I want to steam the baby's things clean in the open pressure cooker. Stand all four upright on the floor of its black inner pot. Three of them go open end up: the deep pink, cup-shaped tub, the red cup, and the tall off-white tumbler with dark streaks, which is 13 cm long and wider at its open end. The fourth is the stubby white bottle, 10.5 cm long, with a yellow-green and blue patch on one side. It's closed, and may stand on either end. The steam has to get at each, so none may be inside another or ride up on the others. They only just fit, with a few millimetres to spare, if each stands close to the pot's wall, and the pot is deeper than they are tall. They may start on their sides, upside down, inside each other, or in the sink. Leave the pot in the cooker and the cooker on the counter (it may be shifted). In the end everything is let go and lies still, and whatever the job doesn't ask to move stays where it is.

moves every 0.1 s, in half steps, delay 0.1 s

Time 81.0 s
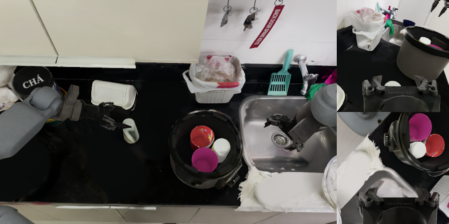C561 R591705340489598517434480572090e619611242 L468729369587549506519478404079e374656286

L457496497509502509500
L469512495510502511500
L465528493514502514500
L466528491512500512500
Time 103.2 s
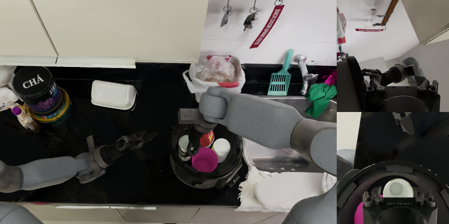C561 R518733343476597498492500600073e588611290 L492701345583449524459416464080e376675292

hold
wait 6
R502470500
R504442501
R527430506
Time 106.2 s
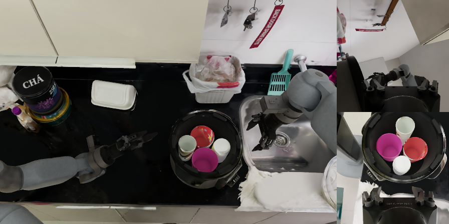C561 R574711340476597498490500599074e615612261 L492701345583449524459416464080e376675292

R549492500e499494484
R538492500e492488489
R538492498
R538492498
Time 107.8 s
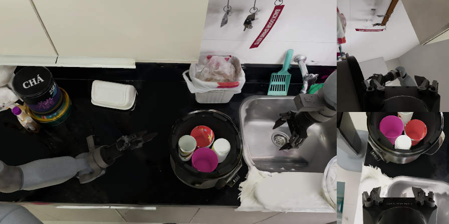C561 R593708340476597498490500600074e613609257 L492701345583449524459416464080e376675292

hold
hold
hold
hold
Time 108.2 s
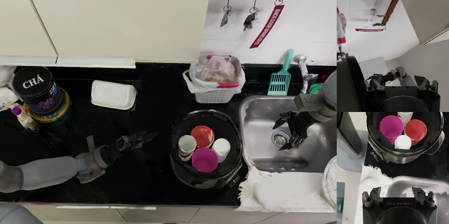C561 R593708340476597498491500600074e613609257 L492701345583449524459416464080e376675292

hold
hold
hold
hold
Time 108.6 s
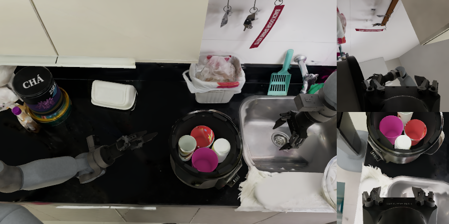C561 R593708340476597498491500600074e613609257 L492701345583449524459416464080e376675292

hold
hold
hold
hold
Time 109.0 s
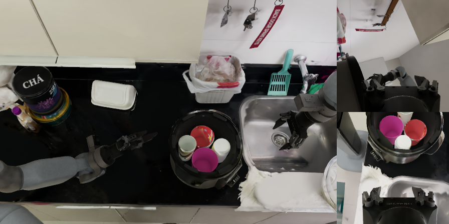C561 R593708340476597498491500600074e613609257 L492701345583449524459416464080e376675292

done
